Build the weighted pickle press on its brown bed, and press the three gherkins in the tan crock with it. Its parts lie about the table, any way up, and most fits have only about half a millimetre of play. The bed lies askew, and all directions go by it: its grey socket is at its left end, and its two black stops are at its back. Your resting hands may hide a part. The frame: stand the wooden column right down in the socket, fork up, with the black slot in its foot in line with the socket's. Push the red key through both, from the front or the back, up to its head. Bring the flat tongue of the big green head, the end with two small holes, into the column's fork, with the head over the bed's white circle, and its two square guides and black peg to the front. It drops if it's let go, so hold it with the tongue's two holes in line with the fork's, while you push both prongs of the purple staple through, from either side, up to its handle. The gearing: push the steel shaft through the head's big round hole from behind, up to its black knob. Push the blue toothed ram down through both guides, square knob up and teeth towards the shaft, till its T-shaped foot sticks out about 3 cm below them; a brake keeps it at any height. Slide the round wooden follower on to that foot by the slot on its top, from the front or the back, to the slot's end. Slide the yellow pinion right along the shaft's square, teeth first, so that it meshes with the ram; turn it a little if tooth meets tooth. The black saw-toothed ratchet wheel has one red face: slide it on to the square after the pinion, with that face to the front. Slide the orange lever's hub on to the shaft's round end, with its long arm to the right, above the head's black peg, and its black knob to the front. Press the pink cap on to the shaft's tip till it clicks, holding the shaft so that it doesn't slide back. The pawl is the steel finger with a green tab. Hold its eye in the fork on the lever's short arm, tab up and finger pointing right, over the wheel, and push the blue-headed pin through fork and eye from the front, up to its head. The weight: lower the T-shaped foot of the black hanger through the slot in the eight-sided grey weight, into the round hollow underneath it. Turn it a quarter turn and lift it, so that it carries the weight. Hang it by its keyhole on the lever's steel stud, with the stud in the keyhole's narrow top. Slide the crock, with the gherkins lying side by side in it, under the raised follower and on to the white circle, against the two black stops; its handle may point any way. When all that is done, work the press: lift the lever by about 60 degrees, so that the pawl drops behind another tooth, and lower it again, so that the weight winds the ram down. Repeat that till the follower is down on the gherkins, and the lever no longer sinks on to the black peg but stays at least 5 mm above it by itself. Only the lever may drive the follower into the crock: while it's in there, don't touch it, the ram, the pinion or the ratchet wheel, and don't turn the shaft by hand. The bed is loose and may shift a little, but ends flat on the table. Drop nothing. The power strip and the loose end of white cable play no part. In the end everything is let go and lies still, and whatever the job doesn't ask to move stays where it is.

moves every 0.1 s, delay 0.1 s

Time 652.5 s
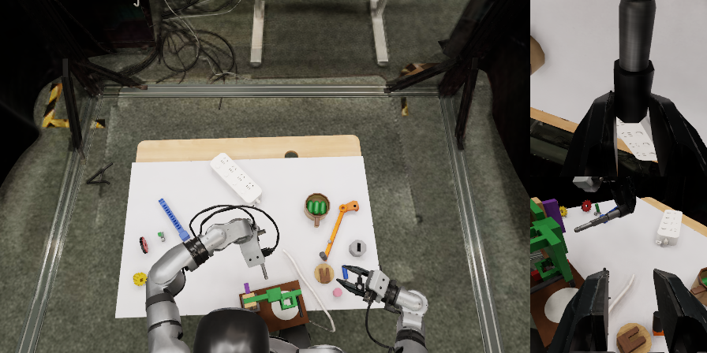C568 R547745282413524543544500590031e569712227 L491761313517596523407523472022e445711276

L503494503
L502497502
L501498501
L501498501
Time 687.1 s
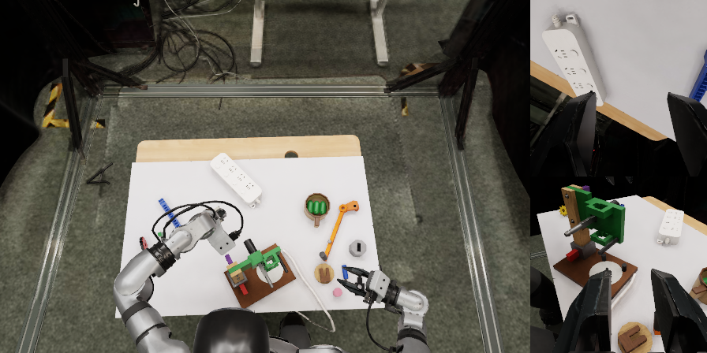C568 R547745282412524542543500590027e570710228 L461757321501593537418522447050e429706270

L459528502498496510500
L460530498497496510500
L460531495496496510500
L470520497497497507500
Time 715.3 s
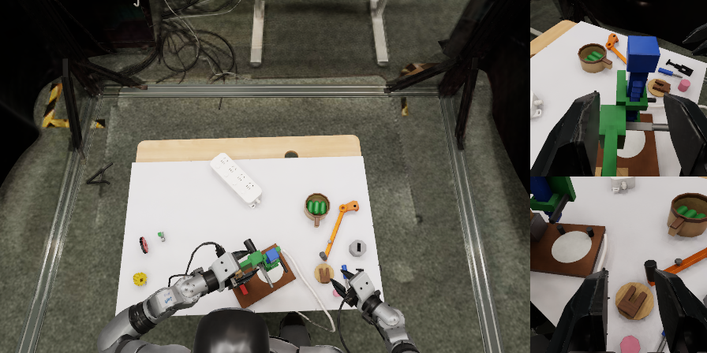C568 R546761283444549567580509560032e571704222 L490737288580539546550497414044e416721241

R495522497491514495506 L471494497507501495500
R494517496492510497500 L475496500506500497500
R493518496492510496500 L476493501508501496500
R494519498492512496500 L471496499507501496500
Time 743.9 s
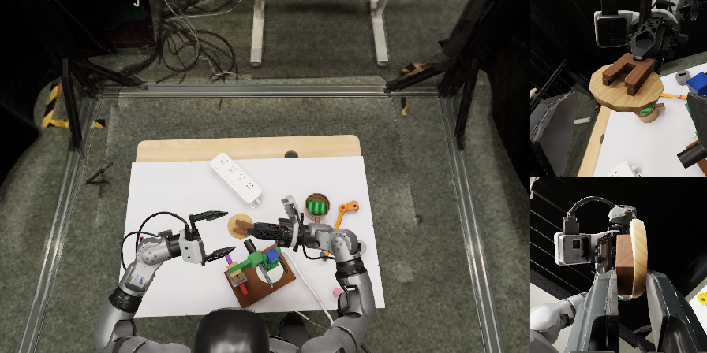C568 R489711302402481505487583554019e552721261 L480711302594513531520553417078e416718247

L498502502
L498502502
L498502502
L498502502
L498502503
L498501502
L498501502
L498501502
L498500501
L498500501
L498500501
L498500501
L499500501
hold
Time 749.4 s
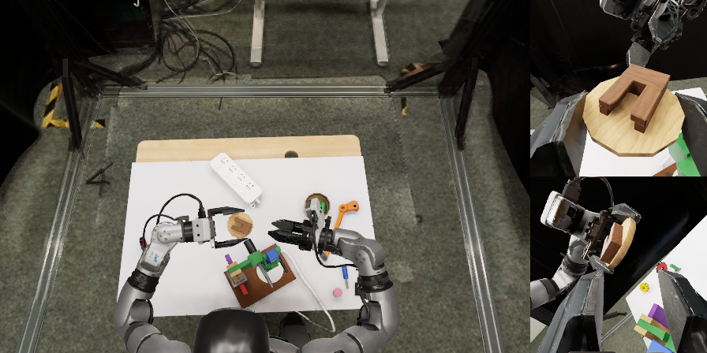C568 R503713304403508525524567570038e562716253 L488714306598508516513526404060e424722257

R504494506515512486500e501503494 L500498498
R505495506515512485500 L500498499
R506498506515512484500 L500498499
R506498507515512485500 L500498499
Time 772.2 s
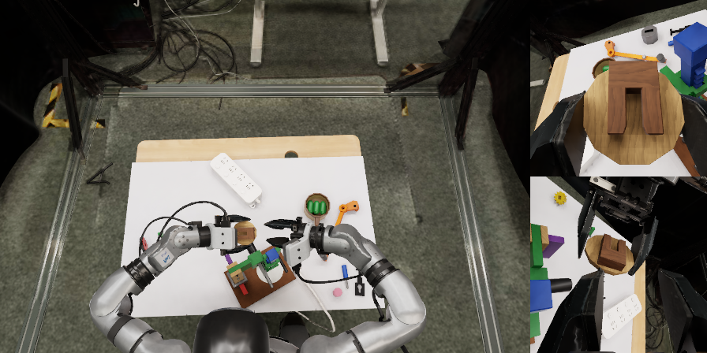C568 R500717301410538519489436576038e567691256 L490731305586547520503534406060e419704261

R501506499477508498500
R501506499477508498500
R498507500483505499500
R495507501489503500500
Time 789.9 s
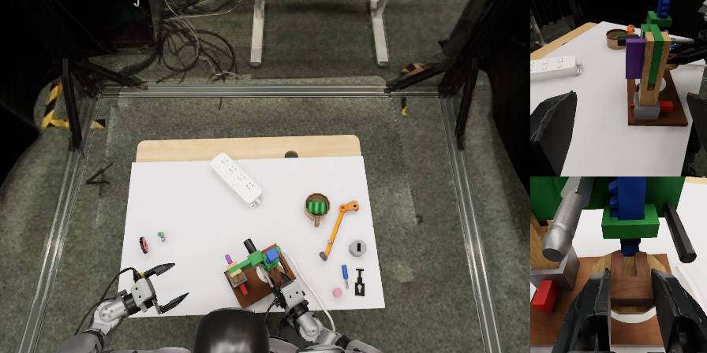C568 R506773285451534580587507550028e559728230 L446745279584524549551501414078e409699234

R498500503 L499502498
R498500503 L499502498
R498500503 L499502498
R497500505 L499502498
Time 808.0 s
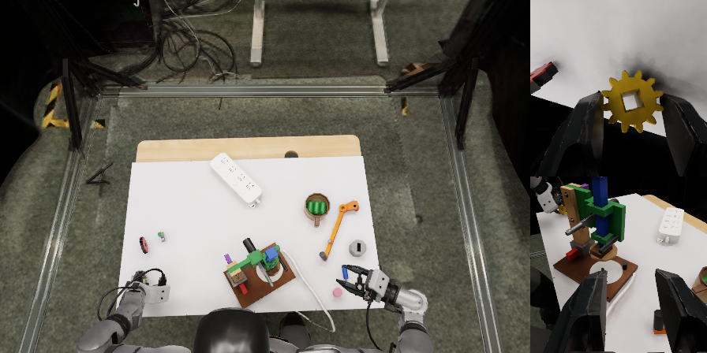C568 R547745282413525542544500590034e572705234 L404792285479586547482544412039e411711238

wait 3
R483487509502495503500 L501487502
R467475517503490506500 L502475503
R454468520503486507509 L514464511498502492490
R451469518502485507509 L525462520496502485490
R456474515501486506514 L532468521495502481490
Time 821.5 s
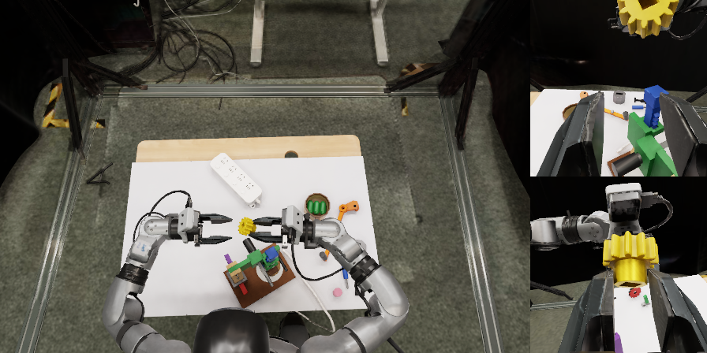C568 R491707301400501508508517598023e564703259 L480723305599511502502497400037e422717259

R503491488485505504490 L501549512501502517469
R503493488486505504490 L500548512501501516482
R504496487486505504490 L500548512501502516500
R505499486485505503490 L500549512502502517500
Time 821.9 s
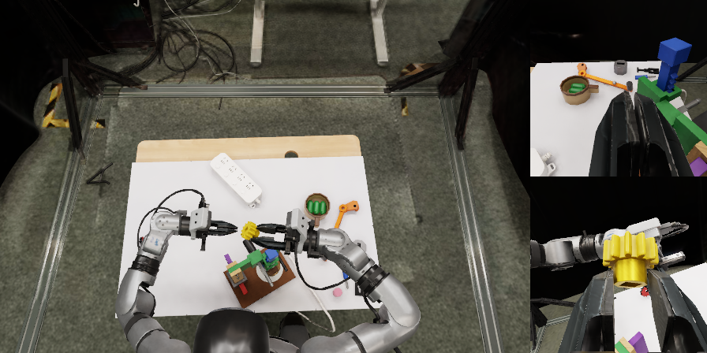C568 R493706297401501514514533594023e568699254 L482737308597526497498499400002e428719263

R505501486486505503490 L500546511502501516500
R506507484484506502490e507497479 L498545509501501515500
R507513481482507502490e507497476 L498544509501501515500
R509519478482508501490 L499540505501501514500
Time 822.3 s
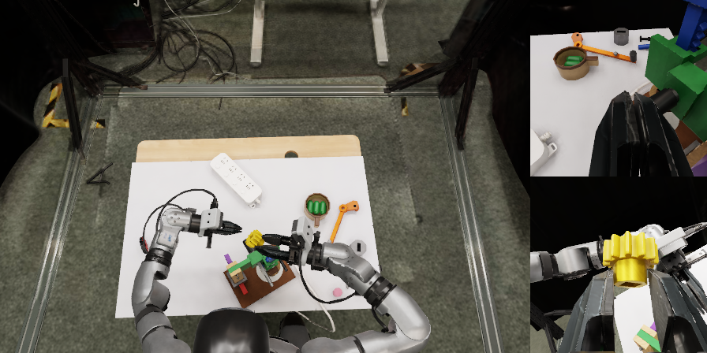C568 R496710292403504522521551583023e571696247 L484750311592539494493500400002e436720268

R509522477483508501490 L498536501501501513500
R506515484489506502490 L497525499501501510500
R505518485490506501490 L500514496501500506500
R507525484489506500490 L500508492500499504500
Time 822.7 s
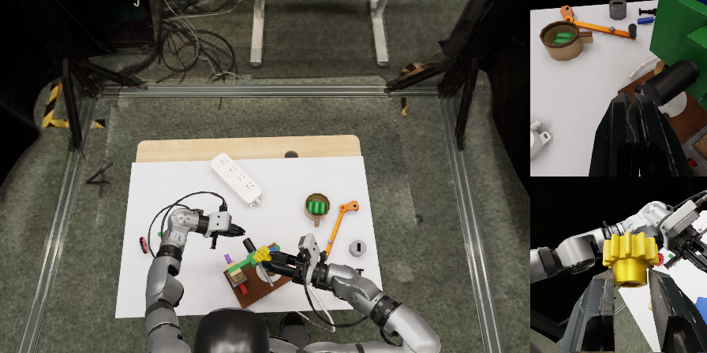C568 R499717286405509529528563572023e572694240 L485758311588548493491501400002e441721270

R508531482487506499490 L502505490500500503500
R508532481488505498490 L503504493
R508534480488505497490 L500503498
R508537478488505497490e501510484 L498504499499499503500
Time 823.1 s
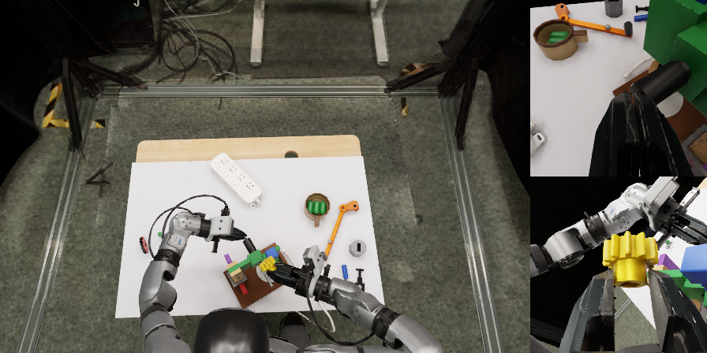C568 R503728280408516535536572559023e573694236 L486758309587548493491501400002e438722268

R508537478489505497490e500515483 L497505500
R508538479490504497490 L497505500
R509537481491504496490 L497505500
R508538480490503497490 L497505500
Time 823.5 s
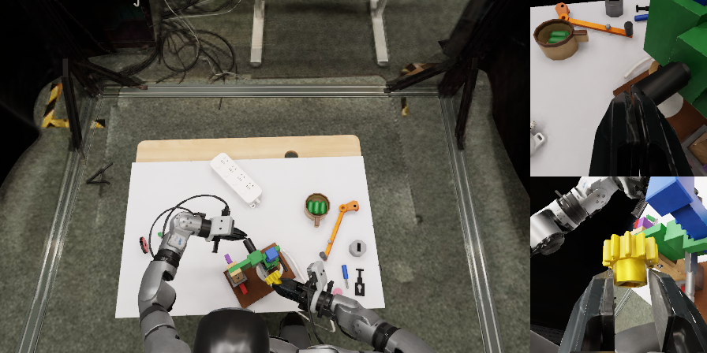C568 R506740274411524539541577548023e573699231 L486758308587549493491501400002e437722268

R507537479489503497490 L497505500
R505533481490503497490 L497505500
R503528482491502498490 L497505500
R502521485493501498490 L497505500
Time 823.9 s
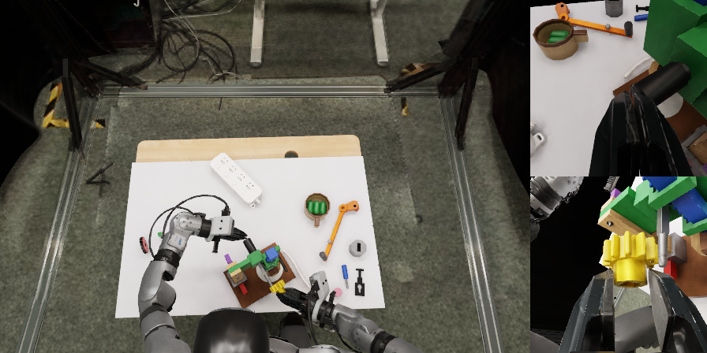C568 R508750270414530541546579540023e572703229 L486758308587549493491501400002e437722268

R500518488494500499490 L497505500
R498516490495500499490 L497505500
R497516492495500500490 L497505500
R498513492495500499490 L497504500
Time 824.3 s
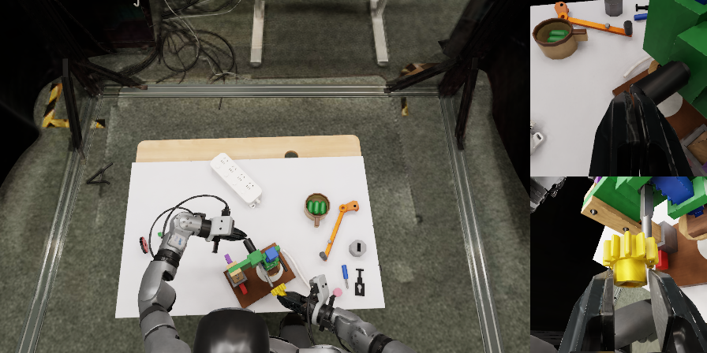C568 R509755270415532541548580537023e572706228 L486758308587549492491501400002e437722268

R498512492495500500490 L497504500
R497512492495500500490 L497504500
R497512493495500500490 L497504500
R497511492496500500490 L497504500
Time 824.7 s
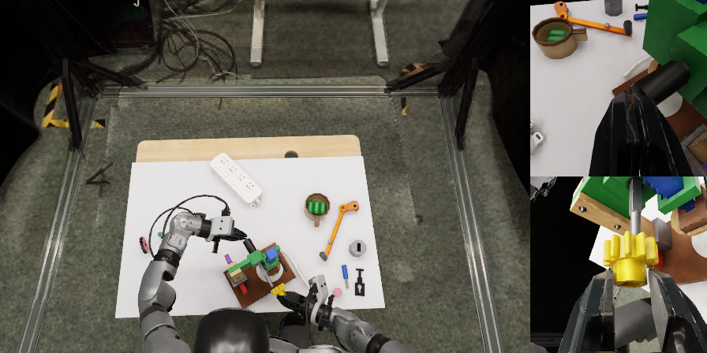C568 R509757270415534541549580534023e571708228 L486758308587549492491501400002e437722268

R497508491496499500490 L497504500
R497506491497499500490 L497504500
R497504491497499500490 L497504500
R498503491 L497504500
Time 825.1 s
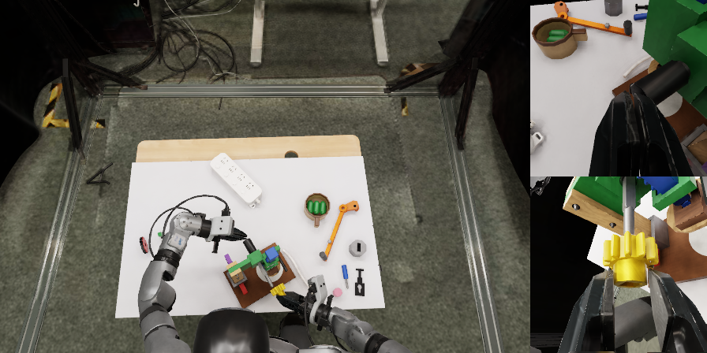C568 R508759270416535541550580534023e571709228 L486758308587549492491501400002e437722268

R498503491497499501490 L498503500
R497503491497499501490 L498503501
R497502491497499501490 L498503501
R497503491497499501490 L497503501
R497502491 L499502500
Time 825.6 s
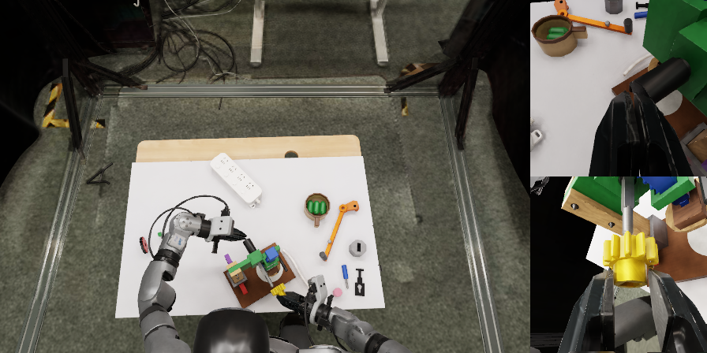C568 R509759270416535541550580534023e571709228 L486759308586550493492500400002e437722268

R497502491
R497502491
R497503491497499501490 L498502500
R497502491497499501490 L498502501
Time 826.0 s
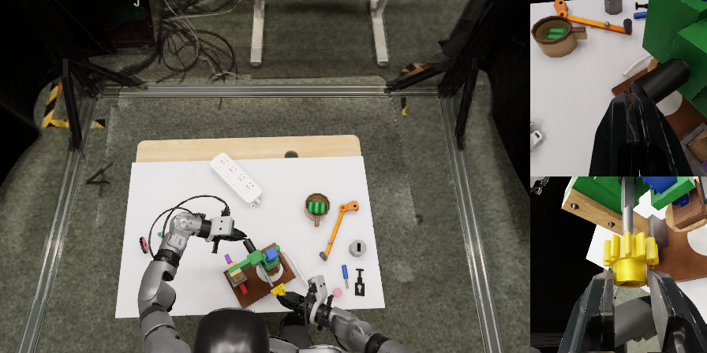C568 R509759270416535541550580533023e571709228 L486759308586550492491500400002e437722268

R497502493 L498502501
R498501493 L498502501
R498501493
R498501494
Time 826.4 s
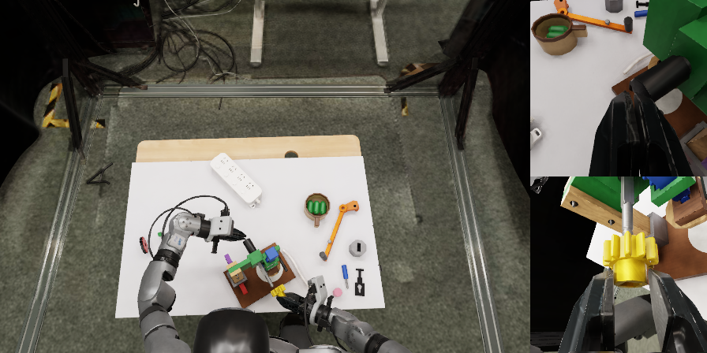C568 R509759270416536540550580533023e571709228 L485759308586550493492500400002e437722268

R497501494
R497501494
R497501494
R497501494
R497501494
R498500495
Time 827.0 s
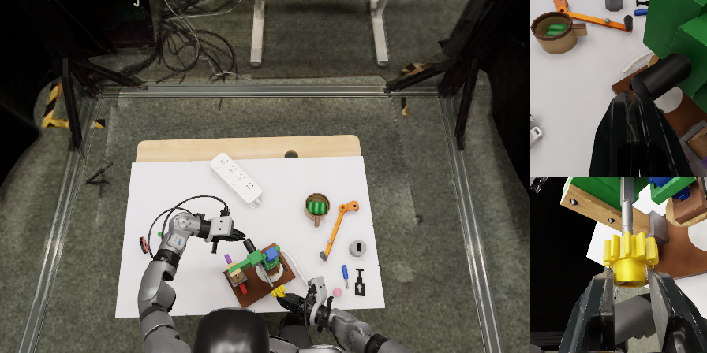C568 R508759269415536540549581532023e571709228 L485759308586551493492500400002e437722268

R499500497
hold
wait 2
R498500501499501500490 L502500498
R495499502498501500490 L503500496
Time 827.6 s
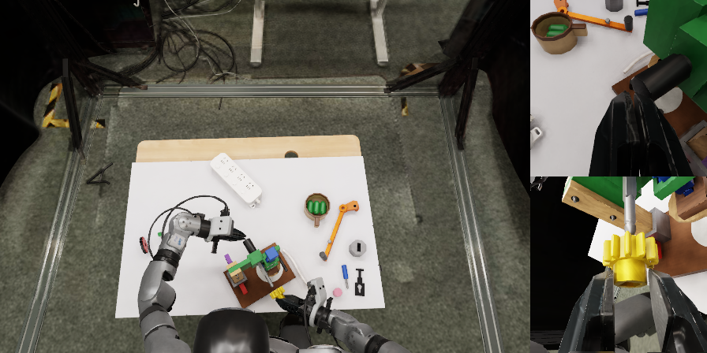C568 R508759268415536539549581532023e571709228 L485759308586551493492500400002e437722268

R495499503497502500490 L504500496
R496499503 L501502497
R498499502 L500503498
R499499502 L499503498
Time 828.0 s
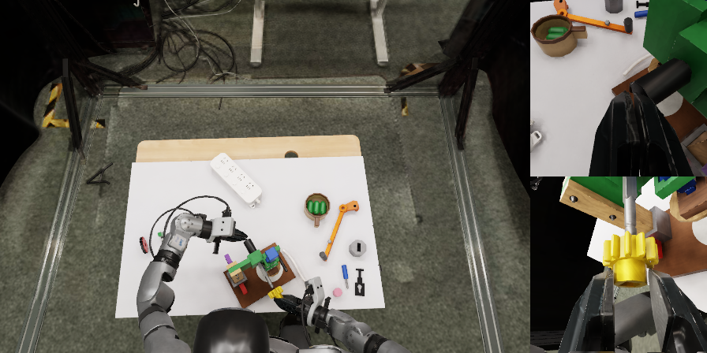C568 R507760269416537539550581530023e571709228 L487759308586551493491501400002e437722267

L499503498
L499502498
L499502498
L500502498
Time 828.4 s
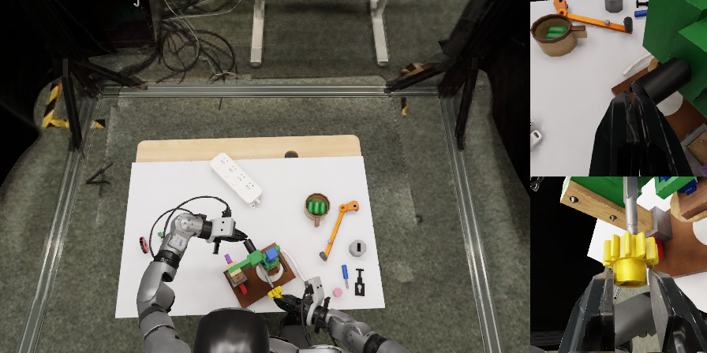C568 R507759269416537539550581530023e570709228 L486759308586551493492501400002e437722267

L500502498
L500502498
L500502498
L499502498
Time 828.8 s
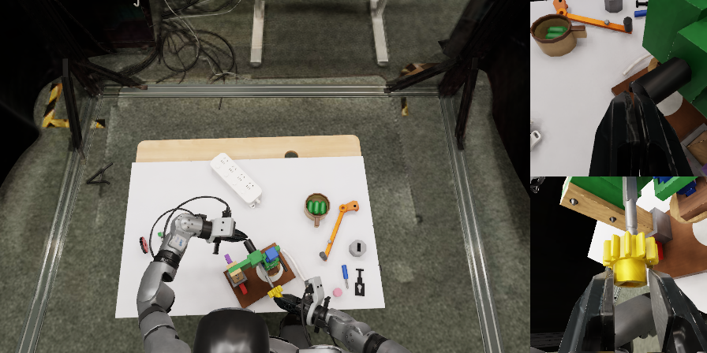C568 R507759269416537540550582529023e570709228 L486759308586551493491501400002e437722267

L499502498
L499502498
L499502498
L499502499
L500501499
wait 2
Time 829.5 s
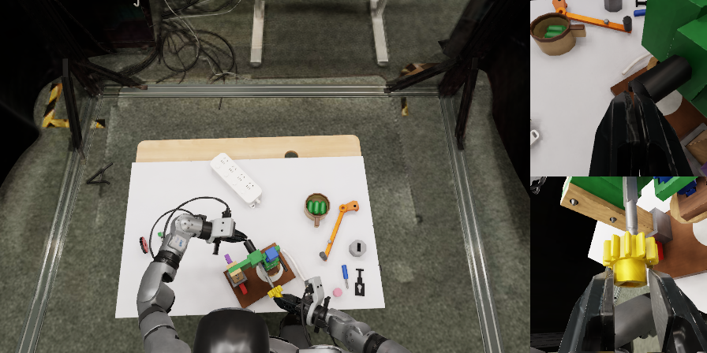C568 R507759269416537540550582529023e570709228 L486760308586551493492500400002e437722267

hold
R500500501
R499500502501500500490
R499501502
R499501502
R500502503502500500490
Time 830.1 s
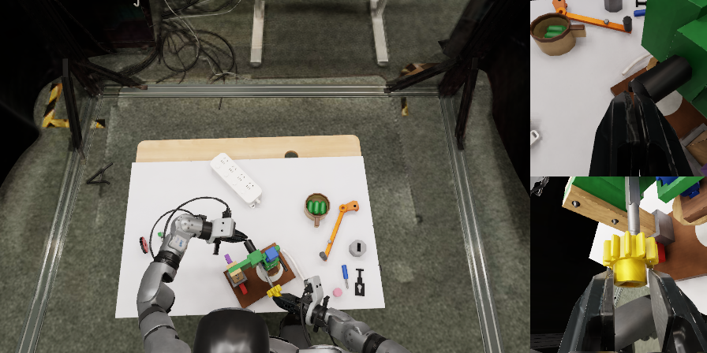C568 R506759269416536540549582530023e570710228 L487760308586551493492500400002e437722267

R500502504
R499501506
R499501507
R499501506
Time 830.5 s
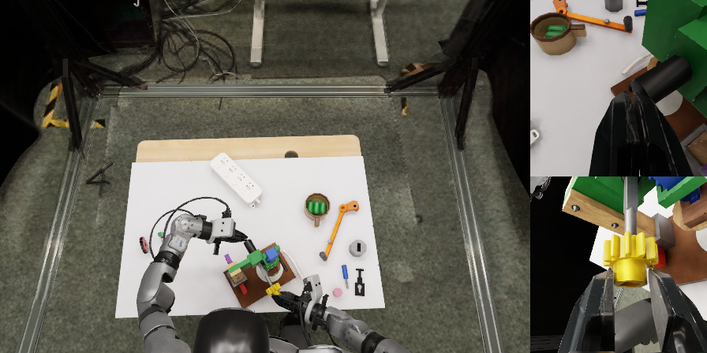C568 R505759271416535541549582531023e570711229 L486760308586551493492500400002e436722267

R498501506
R498501506
R498501507
R498501507
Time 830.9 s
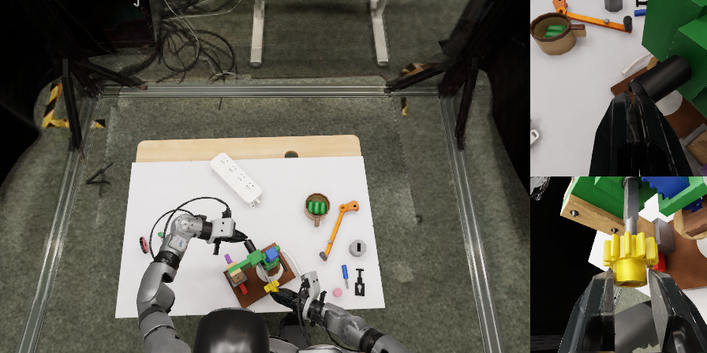C568 R504759273416535540549581531023e569712230 L486760308586551493492500400002e436722267

R497501507
R498501506
R498501507
R497500507
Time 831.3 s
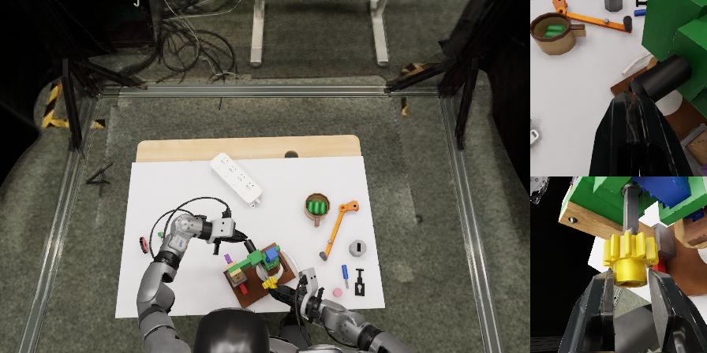C568 R503759275416535540549581531023e569714231 L486760308586551493492500400002e436722267

R498500507
R498501506
R497500507
R498500507
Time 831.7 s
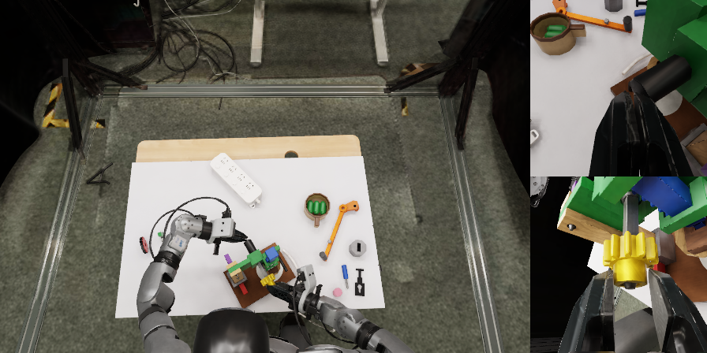C568 R501759277416535540549581531023e568715233 L486760308586551493492500400002e436722267

R497500507
R496500508
R496500508
R497500507
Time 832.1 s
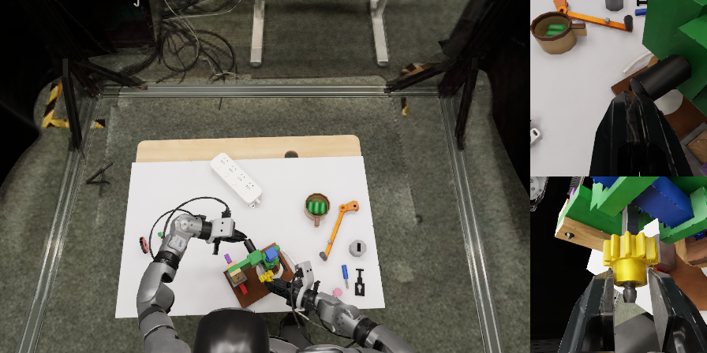C568 R500759280416536541549581531023e568716234 L486760308586551494492500400002e436722267

R497500507
R497500507
R498500505
R499500503
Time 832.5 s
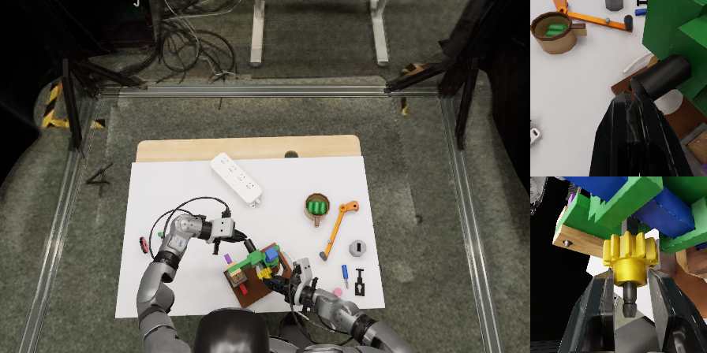C568 R499760281416536541549581531023e567717236 L486760308586551494492500400002e436722267

hold
hold
R499499502503500495490
R499500502505501490490
R499500502507501486490
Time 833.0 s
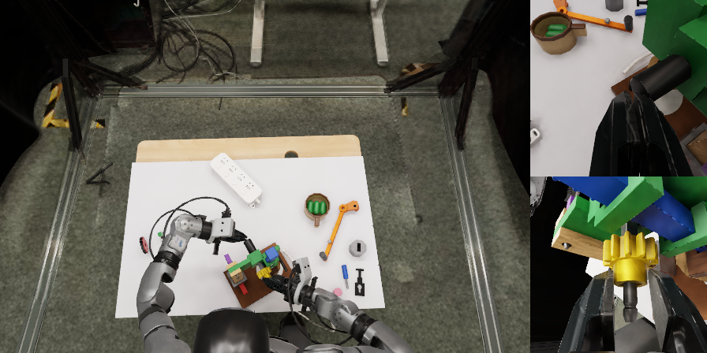C568 R499760282418538542553579531023e567717236 L486760308586551493492500400002e436722267

R499500501508501485490
R498500503506501490490
R497500505503500495490
R497500505
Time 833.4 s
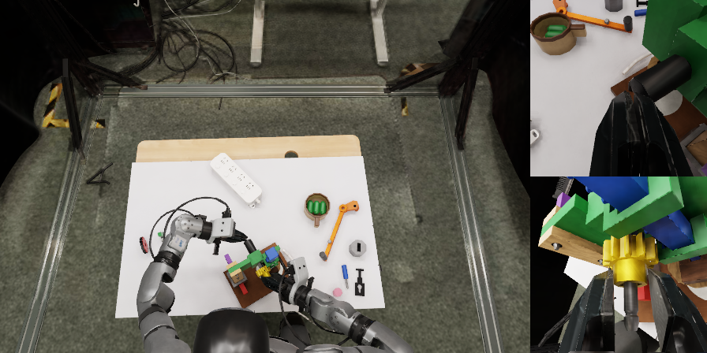C568 R498760283423545546562570535023e567717236 L486760308586551493492500400002e436722267

R497500505
R497500506
R497500505
R497500505
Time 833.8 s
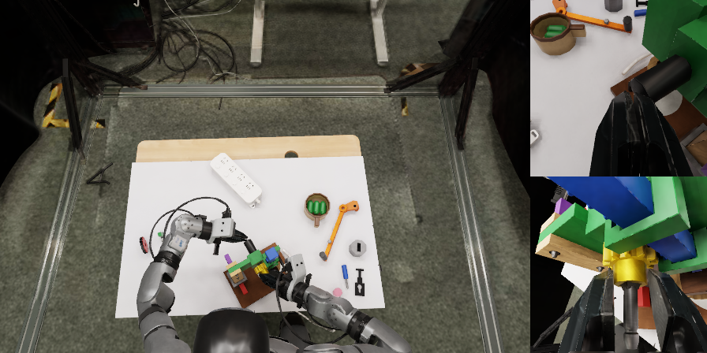C568 R497760285423545546563569537023e566718238 L486760308586551493492500400002e436722267

R497500506
R497500506
R498500503
R499500502
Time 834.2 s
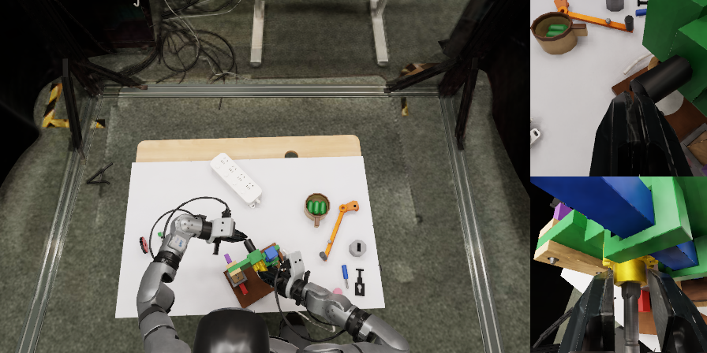C568 R497759286423546545563569537023e566718239 L486760308586551494493501400002e437722267

R500500500
hold
R501499500
hold
R500499500500500500514 L495500507499499500500
R500500500500500500514 L490500514
R509494495500500500512 L478502516497489502500
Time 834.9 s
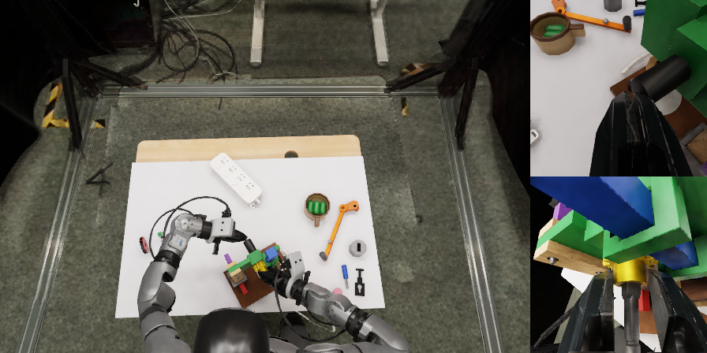C568 R497760286423546545562569536034e566717238 L486759309586550491490499400002e436722267

R518489489 L467505513496481505500
R529483489507498499500 L466505506494478506500
R533479495514495498500 L476501504494479504500
R526483500514495498500 L484499504496484502500
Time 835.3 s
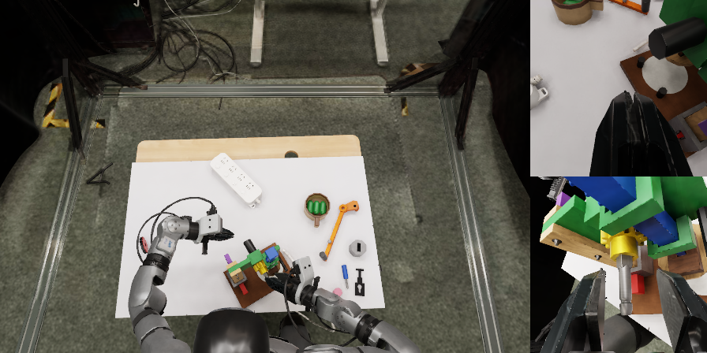C568 R506757281423546545563567539036e570711235 L475762310583556506512493401002e430721264

R525486502517493496500 L481500504496483503505
R528488503519492496500 L476501504495481504505
R538490503522491493500 L468503504493477505508
R538489504523490493500 L469503504493477505507
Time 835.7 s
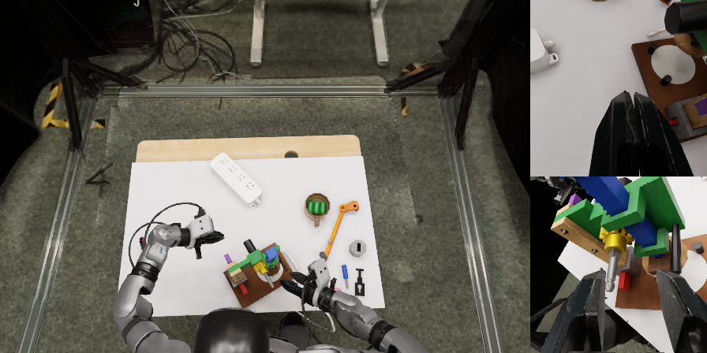C568 R515753281420539546560557556036e572704232 L467763310577561518532487406005e424719258

R539489504524490492500 L469503504493476505511
R540489503524490492500 L467503504494476506508
R541490502523490491500 L467502503494476506513
R541490502523491491500 L466502503494476506509
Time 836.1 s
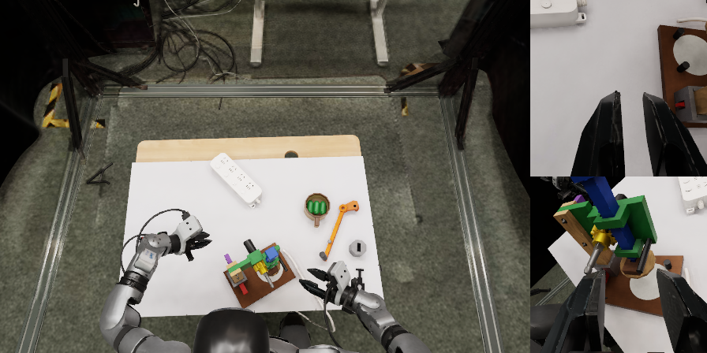C568 R527749282417532546555537574036e572702230 L457765309566568531556483419019e419718253

R541491502522491491500e497511492 L466503503493476506512e492498487
R542492501522491491500e496517494 L465503503493476506508e494500488
R543492501522491490500 L463503503494476507509
R544491501522491490500 L463502503494476507506
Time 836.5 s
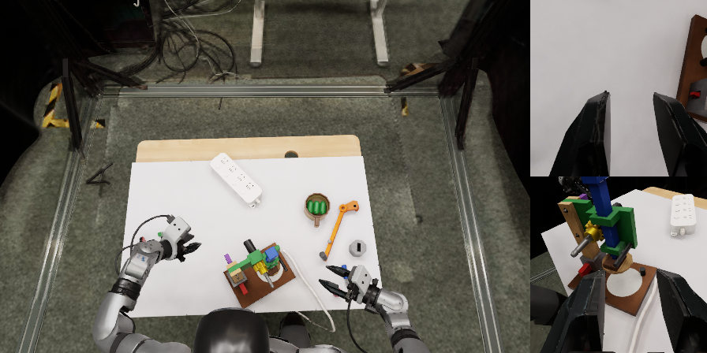C568 R539746282413525544548514587036e571706228 L448767309553575540576480438032e416717249

R532494500514495492500 L461503502494476507500
R520498499506499494500 L462503501493476507500
R510498500502501497500 L461504500493476507500
R508498502501502498500 L460504500492476508500
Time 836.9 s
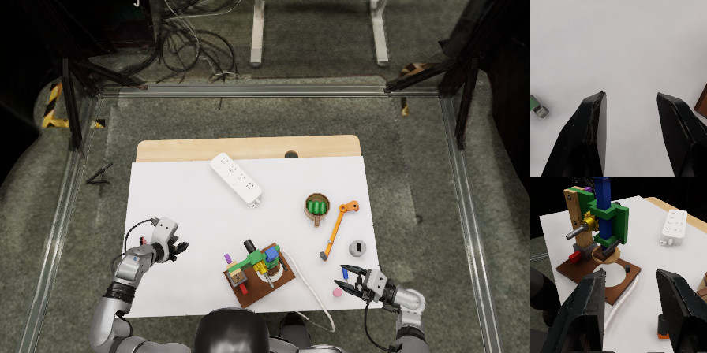C568 R545745282412524541542501591036e570710229 L438769309537581545590481460035e415716247

R507498502501502498500 L458505499492476508500
R506498502 L459505498492476508500
R507499502 L461505498493476507500
R507499502 L462504498492476507500
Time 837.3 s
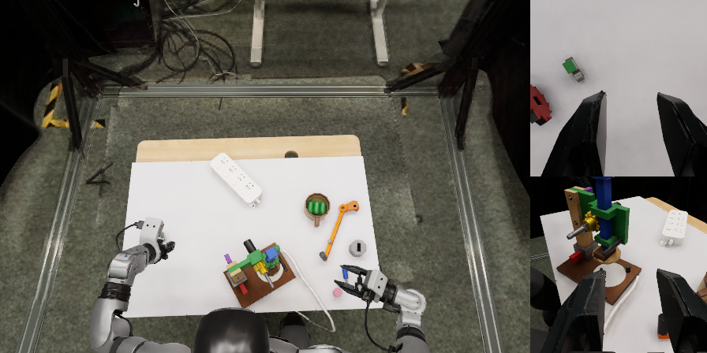C568 R545745282412523541542501591036e570710229 L427771308519588544598486486035e416717247

R507499502501502498500 L461504497492476507500
R506498502 L460504496492476507500
R506498502 L461506495492477507500
R506499502 L465505495493479506500
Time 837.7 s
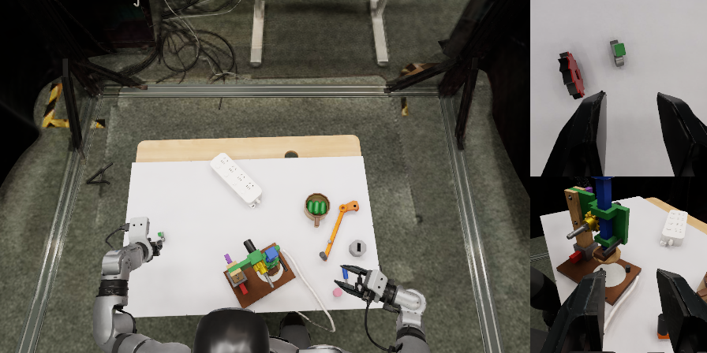C568 R545745282412523541542501591036e570710229 L416772308502592539599492512035e417717250

R507499502 L471505495494483505500
R507499502 L477507496495488504500
R507499502 L482509497496492504500
R506499502 L483510497497494505500
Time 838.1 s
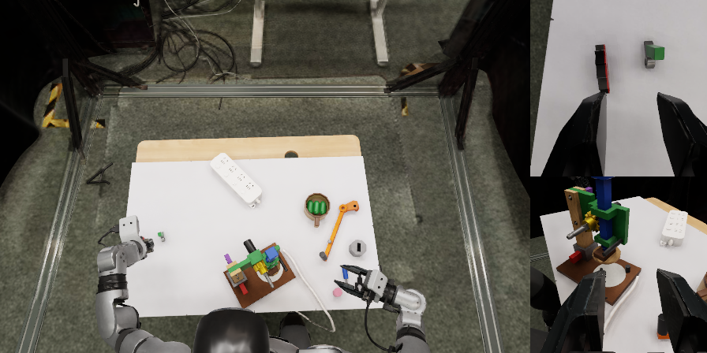C568 R545745282412523541542501591036e570710229 L411774308495594535596495527035e419718253

R506499502 L483509497497495505500
R506498503 L485507498498495504500
R506499502 L485507497497496504500
R506498503 L486508497497496504500
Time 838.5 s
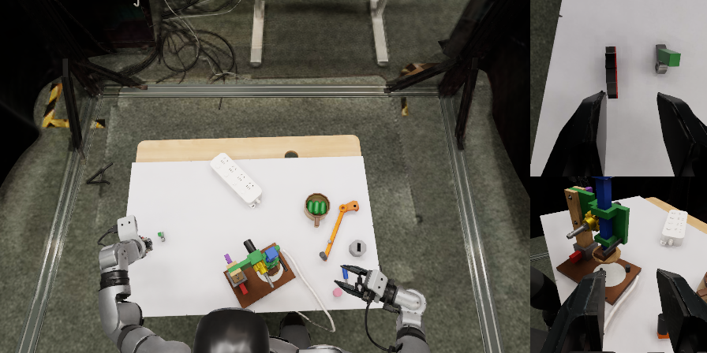C568 R545745282412524541542501591036e570710229 L409777308493594533595496531035e420718255

R506498503 L486507497497496505500
R507499502 L488505496498497504500
R507499502 L489502495498498504500
R507499502e502495503 L490500496499499504500
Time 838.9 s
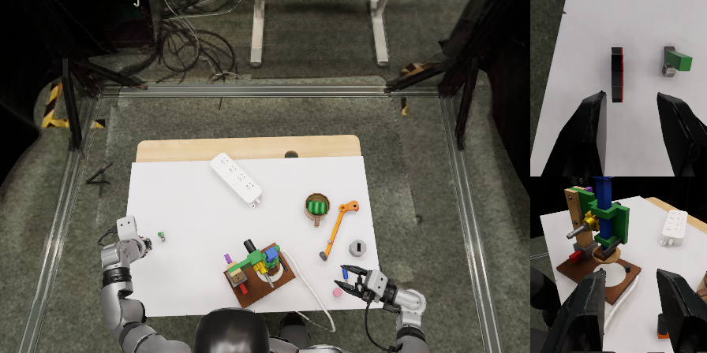C568 R545745282412524541542501591036e570710229 L408778308492594532594497534035e421718256

R506498503e502495503 L490500496498499504500
R506499502 L490500496499499504500
R506500501 L490500495498499504500
R506499502 L491500495499499503500
